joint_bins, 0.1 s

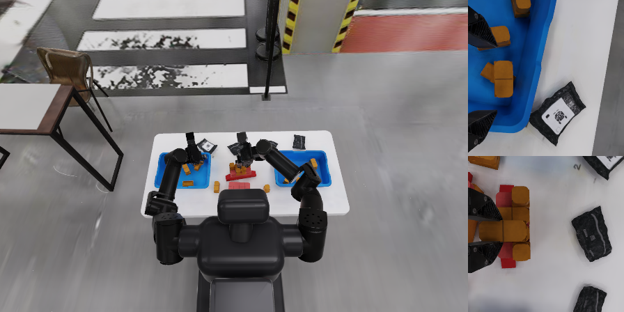R joints -58 -15 60 -70 -119 54 -74, 514 -26 157, 25 4 -97, 15 -99 0, 25. L joints -37 22 -19 -75 80 63 58, 578 250 117, 42 9 -90, 21 -98 0, 77. Camera -197 2 1437, 52 2 -86, 0 -100 -2

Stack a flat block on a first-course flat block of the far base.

129 128 128 128 130 128 130 0 128 128 128 128 128 128 128 190
